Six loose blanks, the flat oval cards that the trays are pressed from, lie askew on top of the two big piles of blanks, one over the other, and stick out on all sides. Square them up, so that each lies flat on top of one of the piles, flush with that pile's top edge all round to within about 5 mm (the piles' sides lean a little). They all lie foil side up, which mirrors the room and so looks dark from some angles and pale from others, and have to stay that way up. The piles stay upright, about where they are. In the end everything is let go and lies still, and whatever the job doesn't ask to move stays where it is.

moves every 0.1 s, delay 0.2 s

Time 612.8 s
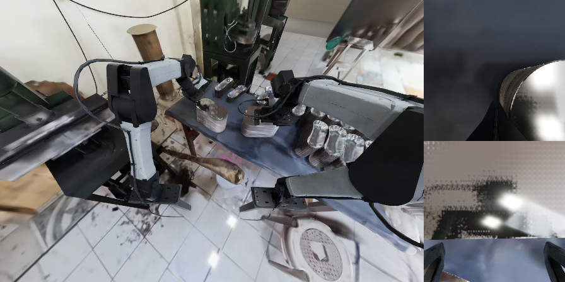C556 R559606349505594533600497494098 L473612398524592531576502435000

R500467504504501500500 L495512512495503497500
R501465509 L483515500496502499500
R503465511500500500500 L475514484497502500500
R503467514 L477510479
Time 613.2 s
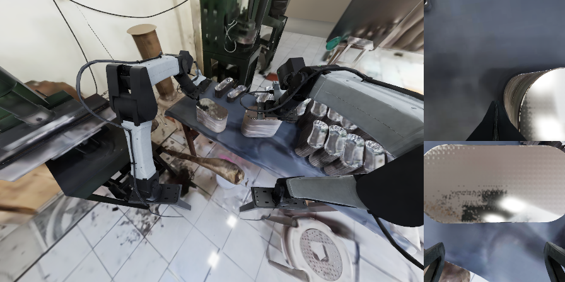C556 R558596349505592539600497494098 L471609401527591531575500434000

R503482509 L481499474
R502498501496499500500 L487490474505502498500
R503505498495499500500 L491494470505502498500
R502503500496499500500 L501498469504501499525
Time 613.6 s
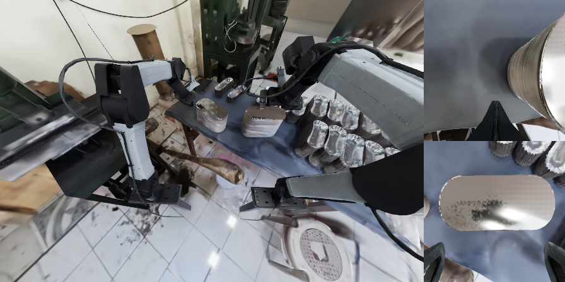C556 R558585353505590542600498493098 L463614392526593526575497434000

R502503502 L509501470504499501525
R501502503 L515504471503499502518
R501501504 L524503473502498502526
R501500504 L528502477502498501525
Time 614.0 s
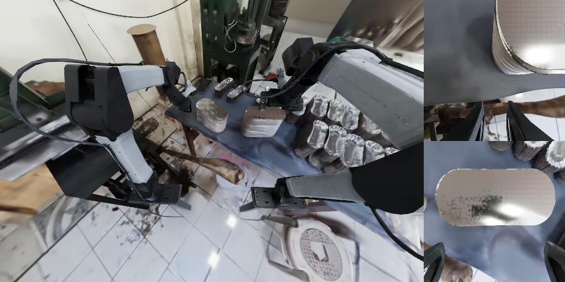C556 R558586351505591540600497494098 L461612379527592528575498434024

R501500504 L529502479502497501514
R501500504 L532503481502496501526
R501500504 L535503485502495501526
R501500504 L527503492502495500514
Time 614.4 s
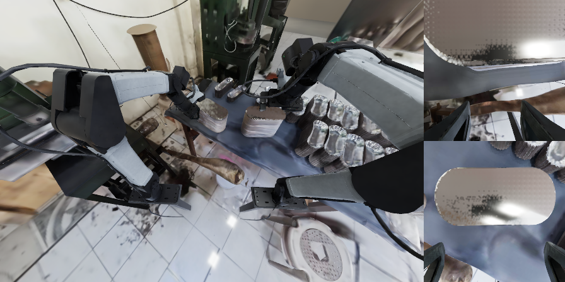C556 R558586351505592540600497494098 L471612369527592528573499432055

R501500504 L519506506500495501524
R501500504 L513509516499494502523
R501500504 L510509520499495503512
R500499503 L510511517498496503500
